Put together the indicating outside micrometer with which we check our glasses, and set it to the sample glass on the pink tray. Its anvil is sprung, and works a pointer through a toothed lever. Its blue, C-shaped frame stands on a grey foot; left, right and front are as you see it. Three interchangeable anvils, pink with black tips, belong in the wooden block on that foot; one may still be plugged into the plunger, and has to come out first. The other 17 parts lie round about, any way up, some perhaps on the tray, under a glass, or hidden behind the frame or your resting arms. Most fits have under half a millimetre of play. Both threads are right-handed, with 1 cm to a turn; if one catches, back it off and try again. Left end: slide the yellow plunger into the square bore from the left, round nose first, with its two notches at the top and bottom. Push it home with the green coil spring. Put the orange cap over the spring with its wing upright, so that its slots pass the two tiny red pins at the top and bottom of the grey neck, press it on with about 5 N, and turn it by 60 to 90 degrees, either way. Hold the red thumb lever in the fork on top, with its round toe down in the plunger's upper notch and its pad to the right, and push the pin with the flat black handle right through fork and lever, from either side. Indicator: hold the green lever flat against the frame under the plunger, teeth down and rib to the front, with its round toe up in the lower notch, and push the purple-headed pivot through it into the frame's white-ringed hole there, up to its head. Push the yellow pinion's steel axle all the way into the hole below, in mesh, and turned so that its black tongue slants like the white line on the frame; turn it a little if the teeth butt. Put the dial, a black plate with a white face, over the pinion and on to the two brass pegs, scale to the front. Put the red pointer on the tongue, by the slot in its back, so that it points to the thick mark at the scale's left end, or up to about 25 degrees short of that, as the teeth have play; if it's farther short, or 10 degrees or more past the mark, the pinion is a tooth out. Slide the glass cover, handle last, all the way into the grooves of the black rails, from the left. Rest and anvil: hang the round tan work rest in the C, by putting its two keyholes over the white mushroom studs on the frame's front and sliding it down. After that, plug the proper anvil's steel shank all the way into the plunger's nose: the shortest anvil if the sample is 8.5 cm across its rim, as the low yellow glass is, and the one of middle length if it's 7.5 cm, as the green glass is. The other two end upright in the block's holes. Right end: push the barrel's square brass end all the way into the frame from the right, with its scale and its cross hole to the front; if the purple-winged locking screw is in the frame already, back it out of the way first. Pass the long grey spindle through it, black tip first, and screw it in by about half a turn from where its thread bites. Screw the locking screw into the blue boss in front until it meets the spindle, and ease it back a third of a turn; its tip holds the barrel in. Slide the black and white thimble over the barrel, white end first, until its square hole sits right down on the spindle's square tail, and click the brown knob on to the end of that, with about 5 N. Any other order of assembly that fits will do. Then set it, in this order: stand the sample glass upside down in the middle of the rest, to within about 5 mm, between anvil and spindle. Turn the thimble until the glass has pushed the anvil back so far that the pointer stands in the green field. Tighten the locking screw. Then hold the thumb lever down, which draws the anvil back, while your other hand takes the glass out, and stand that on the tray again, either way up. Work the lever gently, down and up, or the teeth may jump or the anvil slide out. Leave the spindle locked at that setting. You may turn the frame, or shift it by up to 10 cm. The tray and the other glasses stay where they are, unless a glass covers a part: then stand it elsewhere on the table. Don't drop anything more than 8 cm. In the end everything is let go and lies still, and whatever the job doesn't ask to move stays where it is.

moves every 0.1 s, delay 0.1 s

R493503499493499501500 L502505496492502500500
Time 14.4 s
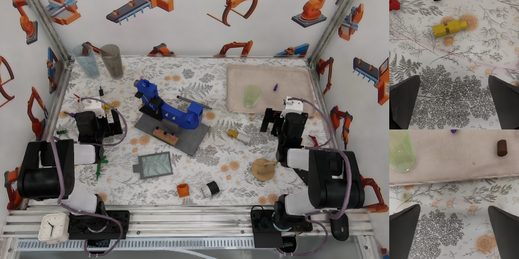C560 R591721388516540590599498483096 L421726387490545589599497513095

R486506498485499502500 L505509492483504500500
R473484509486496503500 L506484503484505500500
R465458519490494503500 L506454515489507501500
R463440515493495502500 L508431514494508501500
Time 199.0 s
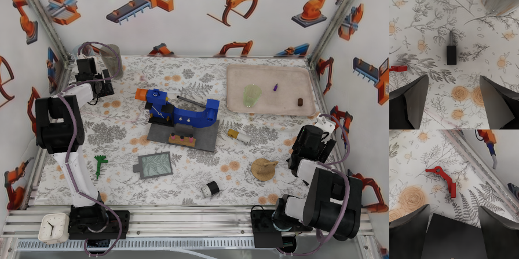C560 R623727360565551557573480434067 L410726424481571568596499528071

R505494514507498498460
R508499515507498498476
R509503515507497498500
R509508509503498499500
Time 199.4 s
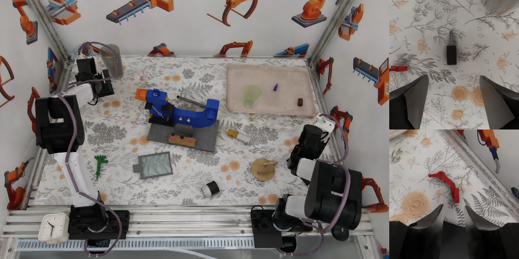C560 R623728363565548559573482434028 L410726424481571568596499528071

R508508505501499499500
R507505504500499499500
R506502503
R506502503
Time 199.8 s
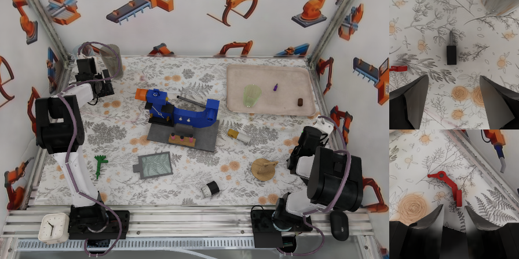C560 R624732364565549558573483434028 L410726424481571568596499528071

R507502504499499500500
R507505504
R508505504498499500500
R509503507498499500500
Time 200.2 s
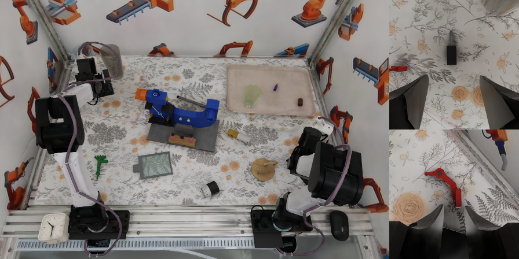C560 R625735363565550557572482433028 L410726424481571568596499528071

R508500507
R506500506
R505500504
R504500503
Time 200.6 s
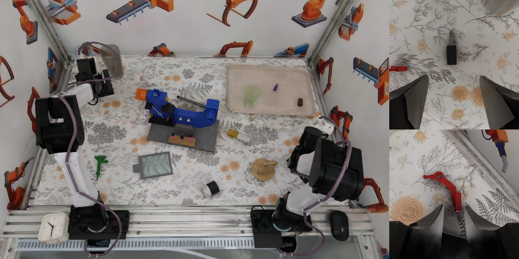C560 R626735364565550557572482433028 L410726424481571568596499528071

R504500503
R504500503
R503500503
R502500502
hold
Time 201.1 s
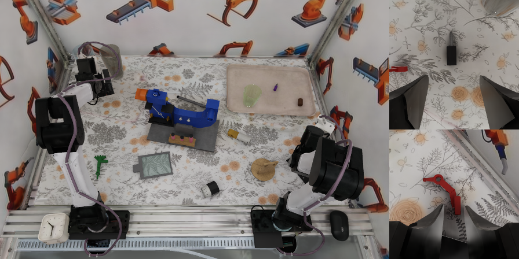C560 R627735365565550557573481434028 L410726424481571568596499528071

hold
hold
R500500499500501500473
R500500499500501500473
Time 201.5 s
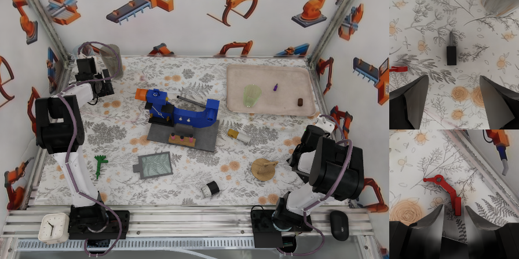C560 R627735365564551557573481435021 L410726424481571568596499528071

R500500500501501500487
R500499500501501500490
R500499500501501500490
R500499500501501500490
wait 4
L499501504501500500460
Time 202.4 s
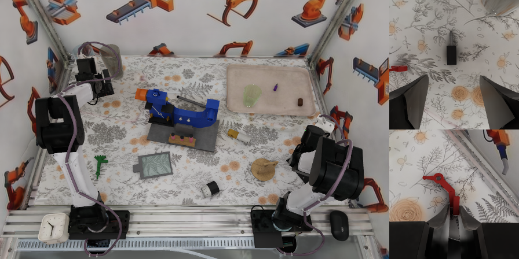C560 R627735365564551557573481435011 L410726424481571568596499528071

L498503508502501500460
L496509511503501500476
L495516513
L495518511
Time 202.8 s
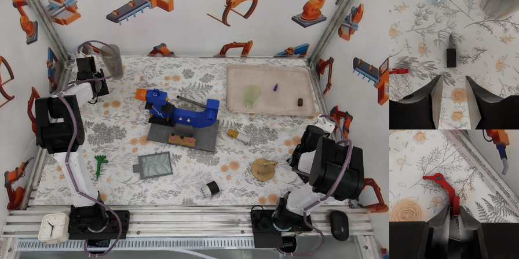C560 R627735365564551557573481434011 L410726425481570569596499528031

L495518510501500500500
L495513510
L495510511
L495510510502500500500
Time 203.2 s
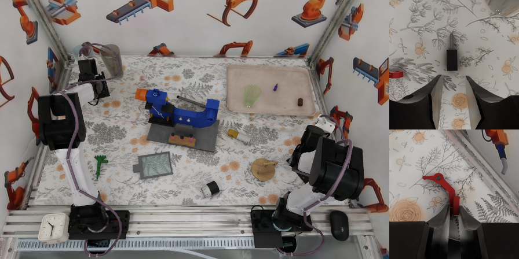C560 R627735365565551556573481434011 L409731426481572567596499528031

L495511511
L496512511
L496513509
L496514508
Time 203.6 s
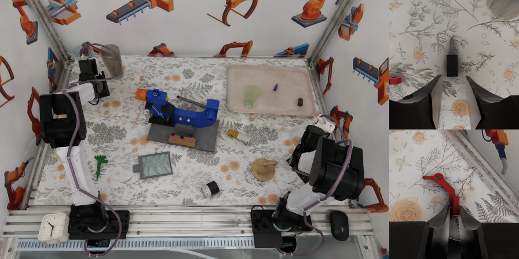C560 R627735365565551556573481434011 L408733427481572567596499529031

L496510509
L496507509
L497504508
L497504508
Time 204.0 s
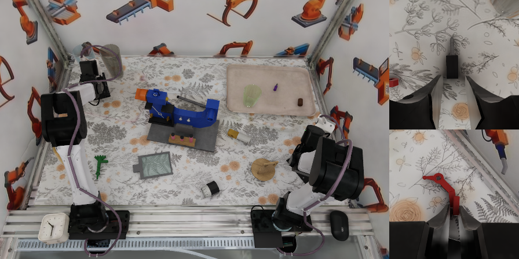C560 R627735365565551556573481434011 L408735427481573566596499529031

L497504507
L497504507
L498504506
L498503504
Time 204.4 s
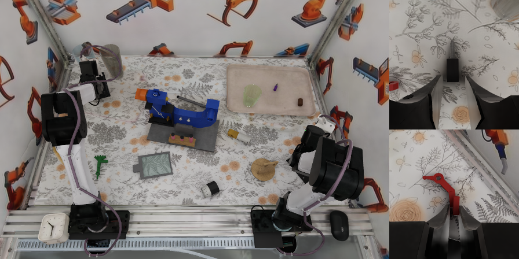C560 R627735365565551556573481434011 L408735429480571567596499529031

L500503501
L500503499
L501503498
L501503498
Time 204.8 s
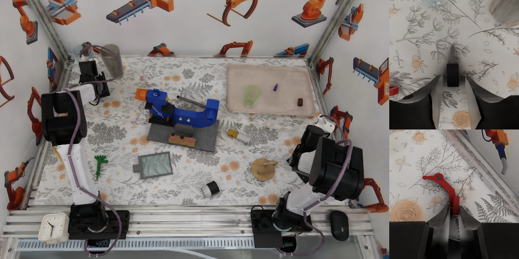C560 R627735365565551557573481434011 L407735430481570569596498528031

L500503498
L500503498
L500503497
L500503498
L500503498
L500502498
L500502498498500500477
L501502498498500500477
L501503497498500500487
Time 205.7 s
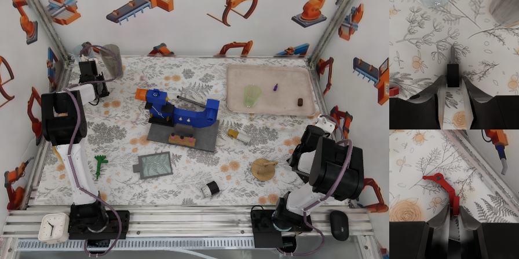C560 R627735365565551557573481434011 L407735430481570569596498528018

L501503497498500500494
L501502497498500500494
L501502497498500500494
L501502497
L501502497
L501502497
L500502497
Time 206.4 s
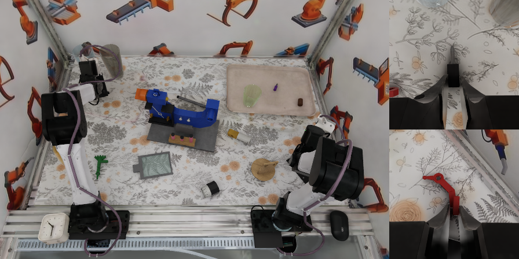C560 R627735365565551557573481434011 L407735430481570569596498528015

L500502497
L500502497
L500502497
L500502497
L501502497
L501502497
L500502497
L500502497
L500502498
L501502498
L501501498
L500501499
L500501498
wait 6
R498501494496500501490 L501498495498500500490
R496502489492500503490 L501495492496500499490
R493490495491495500490 L504481488495499499490
R491480503491490497490 L506467484495499498490
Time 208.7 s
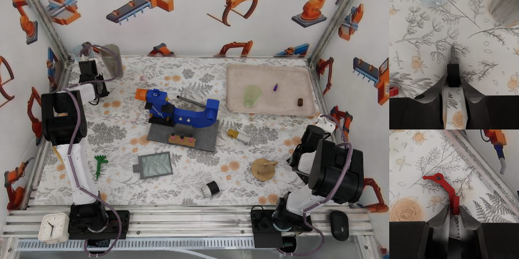C560 R627734364565552556573481434011 L407735430481571568596499528015

R484472518493484493490 L516449482498501495490
R478467530494478491490 L524431486505502492490
R474475529493477491490 L530424494511503490490
R482486518493484494490 L526433505515502491490
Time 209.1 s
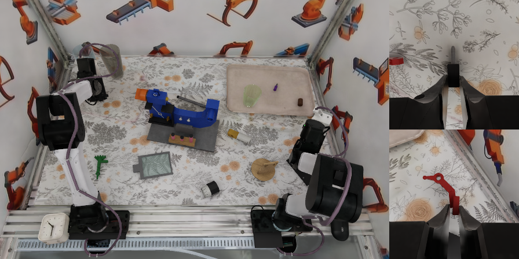C560 R623725369561548563579474444011 L410729420484580559596499527015

R483491515493485494490 L528441505515503490490
R481490516494484494490 L530448501514503488490
R483489517496486495490 L526454502512502489490
R481484520497485494490 L529445502515503488490
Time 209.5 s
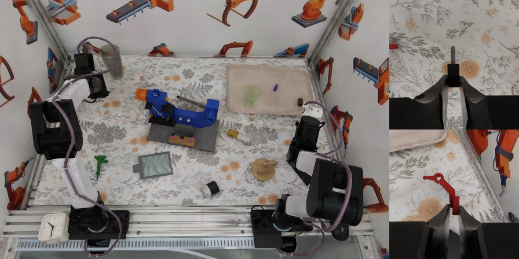C560 R618722372554548569584466458011 L417719415493579561597490524015

R479482521497484493490 L532440501516504488490
R474480523497481493490 L536437496516505486490
R480483519497485494490 L529444501516504488490
R480483517497485494490 L529446499515504488490
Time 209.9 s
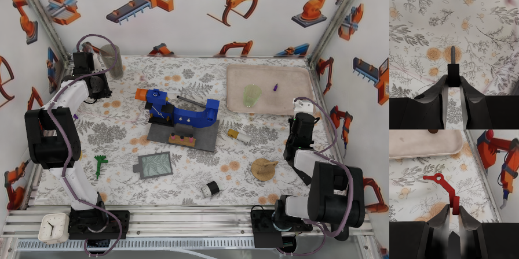C560 R613719376549546574586461468011 L424711411501577563596482520015

R477483517497484493490 L530448494514504487490
R472481519497481492490 L535446488513505485490
R478483517498485494490 L530448495514504488490
R478483516498485493490 L529447494514504487490
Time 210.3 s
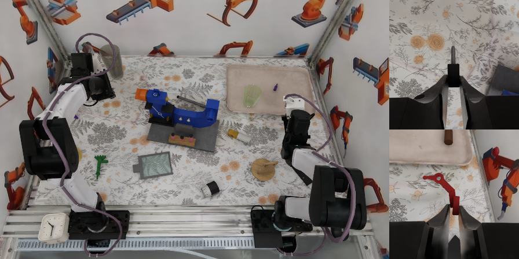C560 R607716380542544579587454479011 L430705405511576565595472516015

R476482515498484492490 L531449490514505486490
R470479517498482491490 L534449483513505485490
R477480515499485493490 L529452490513504487490
R476480514499485493490 L529451489513505487490
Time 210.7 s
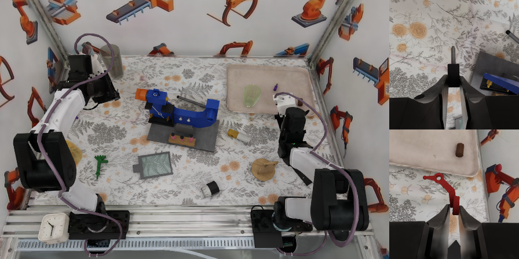C560 R601712383535542584585448491011 L437698398520573566592463512015

R474480512499484492490 L529452486512505486490
R468478514499482491490 L533452478511507485490
R475480512500485493490 L527455486512505487490
R475479511500486493490 L527455484512506486490
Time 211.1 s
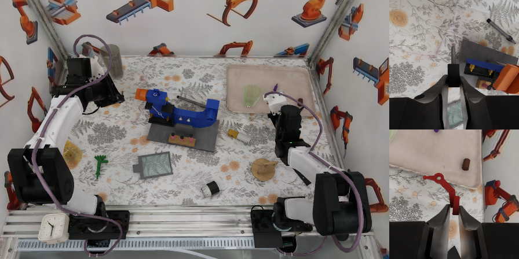C560 R594708385527540587582442502011 L443692391529570565589455508015

R473479509500485492490 L528457480511506486490
R467475510501483490490 L532456473510507484490
R475478509502486492490 L527457482511506487490
R473477508502486492490 L528457482512506486490
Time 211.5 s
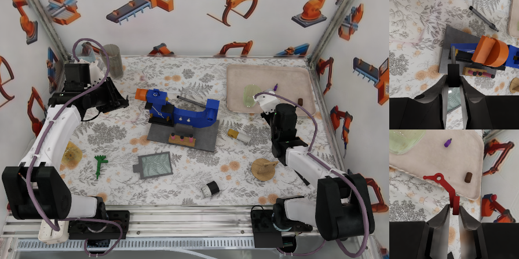C560 R588704387519538591577437511011 L449687382539566564584447504015

R470476508502484491490 L530460480511507485490
R464473509503482490490 L533460474511508483490
R459469509504480489490 L538459484514507483490
R456469509504479488490 L542460496517505483490
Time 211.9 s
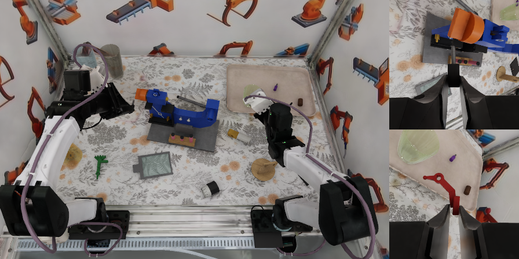C560 R580700388510535593569430519011 L455684374548561563579439499015

R461472508504481490490 L538462506518503484490
R460472508504481490490 L532470509516504487490
R458471507504481489490 L527474507514504490490
R459471507504482490490 L525476505513505492490
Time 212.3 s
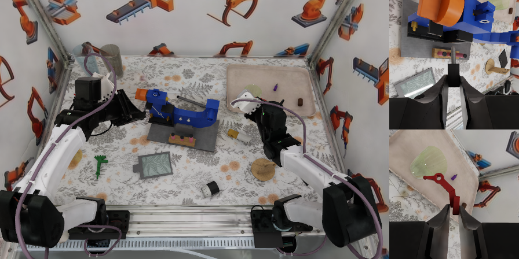C560 R568693390496531595557423527011 L465686369556558559573432496015

R457472508505481489490 L519473507513504492490
R456475508505481488490 L512468512515502493490
R457478507504481488490 L509466514515501493490
R454479508504481488490 L509466514515501493490
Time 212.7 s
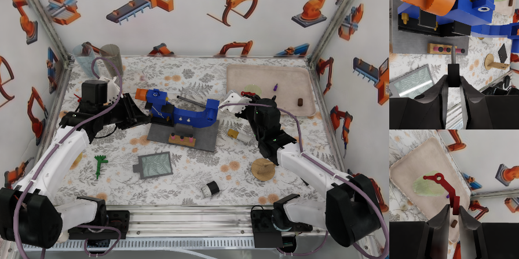C560 R558686391485526595546417530011 L468688367558559556573432495015

R453478509504480488490 L509466514515501493490
R454480508504481489490 L509466514515501493490
R452480507505481489490 L509467513515501493490
R451480506506481489490 L507470512514501494490
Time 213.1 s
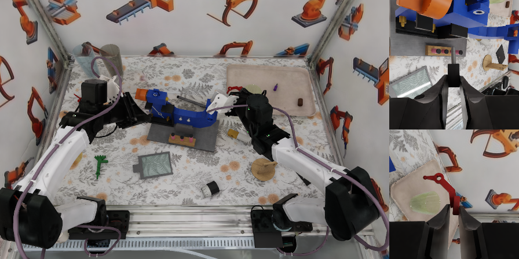C560 R546681393473523593533411532011 L469686368560556557572430494015

R451479506506482489490 L505475511512500496490
R450477504508482490490 L503483509508500498490
R448476501508482490490 L501490507505500499490
R447477499509482490490 L500493505503500500490
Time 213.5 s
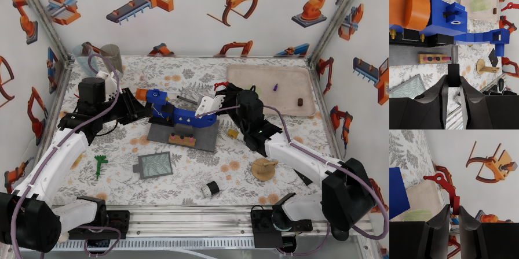C560 R534676394461522590520407531011 L470681370562549561569428487015

R446477498510482490490 L499495504
R447477496510482491490 L499496503
R446476495511482492490 L499498502
R446474493512482493490
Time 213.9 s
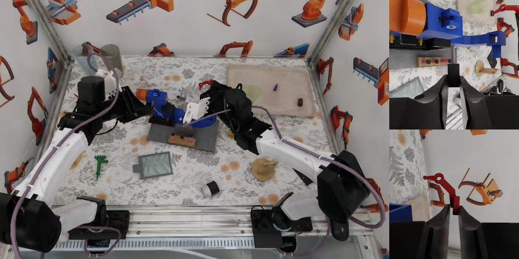C560 R518672392449520584505404526011 L471679371562547563568428485015

R445473491512482493490 L499502501
R445473489513482493490 L499502501
R458477492510486495490 L499502501
R459479490511486496490 L499503500
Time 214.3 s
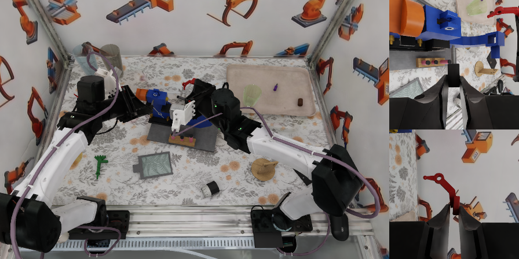C560 R506667389440517578496402518011 L471679371563546563568428485015

R456478488511486496490 L499504500
R449477485512484496490 L499504500
R456478487511486497490 L499504500
R463481489508488499490 L499504500
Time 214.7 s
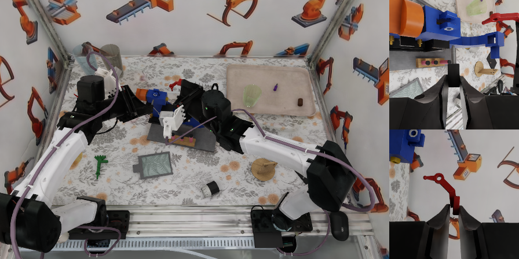C560 R496664385432515572489401510011 L471679371563546563568428485015

R467483490506490500490 L499503500
R471485492504492501490 L499503499
R477488494503493501490 L500502499
R484490497503495501490 L500502499
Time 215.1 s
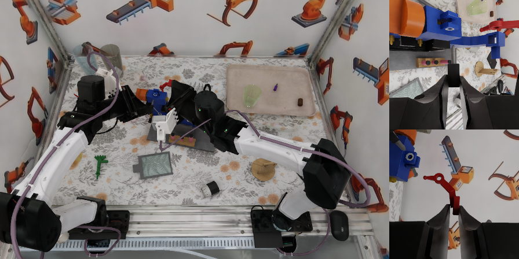C560 R489662382428513568488401506011 L471679371562547563568428485015

R484491501503495502490 L500502499
R481492504504495503490 L499502499
R480496506504495503490 L499502499
R480497507503495502490 L499502499
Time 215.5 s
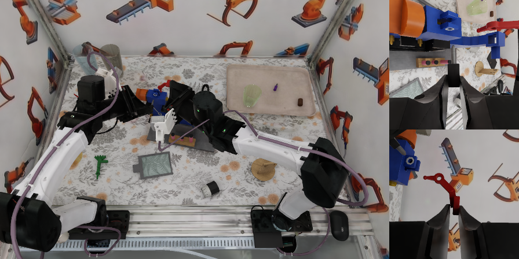C560 R488663383428513568488401506011 L471679371562547563568428485015

R482496506503496502490 L500502499
R484494506503496502490 L500502499
R485494506503496502490 L500502499
R486494506503496502490
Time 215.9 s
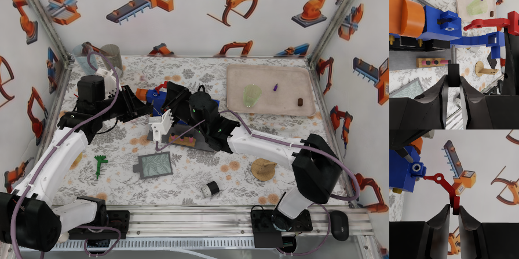C560 R486666384427513567487401506011 L471679371562547563568428485015

R485495506503496501490
R486495506503496501490
R487493505503497502490
R488493504502497501490
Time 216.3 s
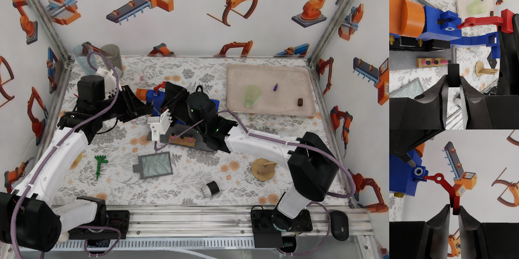C560 R484667385427513567487401505011 L471679371562547563568428485015

R489493503502497501490
R490493503502497501490
R490494503502497501490
R490494503502497501490
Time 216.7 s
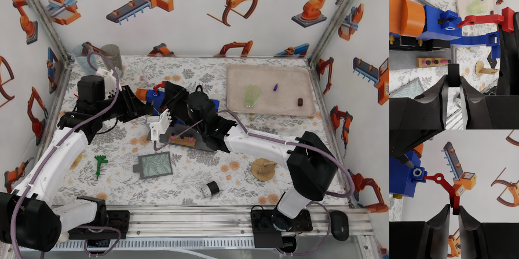C560 R484667386427512567488401505011 L471679371562547563568428485015

R491495502502497501490
R495495501502497501490
R497496500
R499497500
